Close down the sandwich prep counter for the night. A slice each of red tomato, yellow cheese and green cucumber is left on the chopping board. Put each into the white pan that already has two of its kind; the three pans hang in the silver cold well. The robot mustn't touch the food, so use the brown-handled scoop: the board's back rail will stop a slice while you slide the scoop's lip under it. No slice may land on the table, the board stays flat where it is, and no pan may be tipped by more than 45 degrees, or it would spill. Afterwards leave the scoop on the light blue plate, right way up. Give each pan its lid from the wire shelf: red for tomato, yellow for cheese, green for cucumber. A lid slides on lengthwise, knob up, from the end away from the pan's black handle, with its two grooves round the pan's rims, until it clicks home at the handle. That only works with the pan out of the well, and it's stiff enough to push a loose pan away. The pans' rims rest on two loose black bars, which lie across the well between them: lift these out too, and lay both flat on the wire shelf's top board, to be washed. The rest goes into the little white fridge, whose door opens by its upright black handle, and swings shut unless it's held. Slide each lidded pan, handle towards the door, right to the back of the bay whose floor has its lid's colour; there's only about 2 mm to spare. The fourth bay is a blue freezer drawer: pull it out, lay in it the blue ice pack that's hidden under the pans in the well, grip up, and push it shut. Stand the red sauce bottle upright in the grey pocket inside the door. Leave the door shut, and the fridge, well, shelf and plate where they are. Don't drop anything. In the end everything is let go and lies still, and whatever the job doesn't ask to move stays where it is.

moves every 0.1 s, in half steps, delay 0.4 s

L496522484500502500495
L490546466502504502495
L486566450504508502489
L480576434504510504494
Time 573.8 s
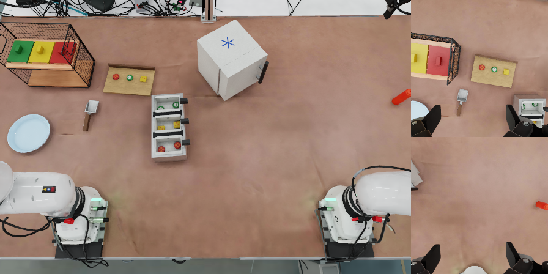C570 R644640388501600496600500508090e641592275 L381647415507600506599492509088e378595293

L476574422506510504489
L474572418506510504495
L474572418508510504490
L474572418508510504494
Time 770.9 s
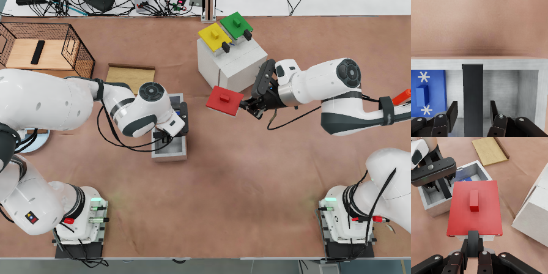C570 R537693347447582522538500593017e683615308 L464745339500600500507501400048e398596287

L496498498
L496498498
L496498498
L496498498
L496498498500502500460
L498498498500502500460
L498498498500502500460
L498498498500502500471
L498498498500502500473
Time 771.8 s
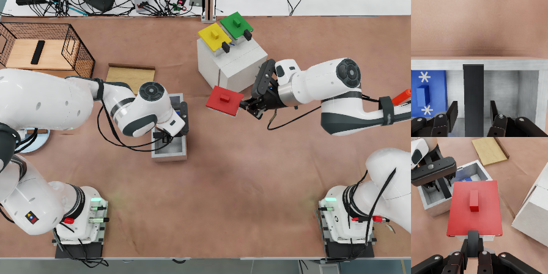C570 R537693347447582522538500593017e683615308 L464745339499600500507500400047e398596287

L498498498500502500473
L498498498500502500473
hold
hold
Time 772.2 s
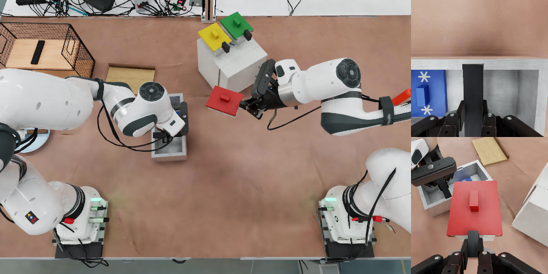C570 R537693347447582522538500593017e683615308 L464745339499600500507500400026e398596287

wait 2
R528506506500504500490 L498490498
R556510514500510500490 L498482498
R582514520500514500490 L498460498
R602514520500516502490 L500440498
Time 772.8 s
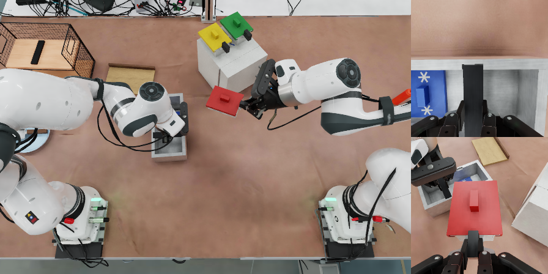C570 R537694347447582522538500593017e684615308 L464745339499600500507500400026e398596287

R608512516502516504490 L498416500
R608510512502516504490 L498402502500496498490
R604510510502514506490 L482404510500488496490
R600510510504512504490 L466416516498480494490
R596510514504510504490 L446442522498472494490
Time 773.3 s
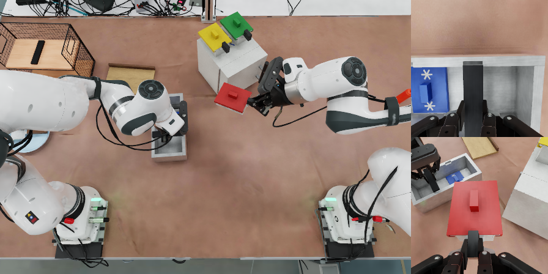C570 R546697352451583525545500590017e688617304 L463741339498600501506501400026e395595284

R594510516504508504490 L430466526498468494490
R592512522506508504490 L422482526496464494490
R590514524506506504490 L420490526496462492490
R588518526506506504490e558562434 L422490526496460492490
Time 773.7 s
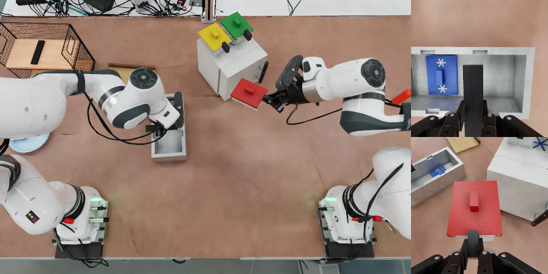C570 R561699356453583529553501585017e698621295 L458728341497600502509502400026e387592276

R586518526504504502490e552562440 L424486526498460492490
R580518528504504504490 L424484526498460492490
R576516530506502504490 L424482526500460494490
R574514536506502504490 L424482528500460494490
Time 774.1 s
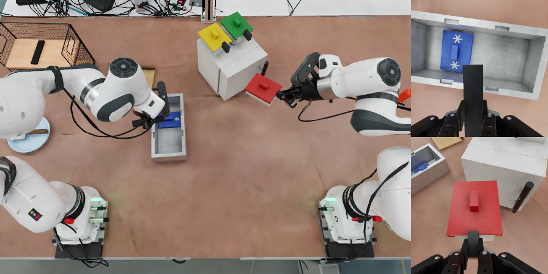C570 R574702362455583533559501580017e705626287 L445724346496600501523502403026e380592271

R574514542506502502490 L422482530500460494490
R572514548508502502490 L422482532500462494490
R572514552508500502490 L420482534502462496490
R568516554508500502490e522542482 L418482534502462496490
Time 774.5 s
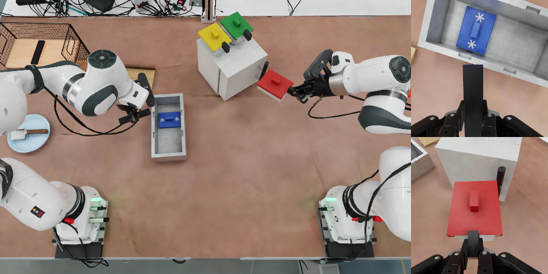C570 R587706369457583534563501577017e710632281 L431723351497600500540501408026e377592267

R566514556508500502490 L418482536502462498490
R562514556508500504490 L416484536502462498490
R562514554506500504490 L416484538502462498490
R540506536506498504490 L416484540502462498490
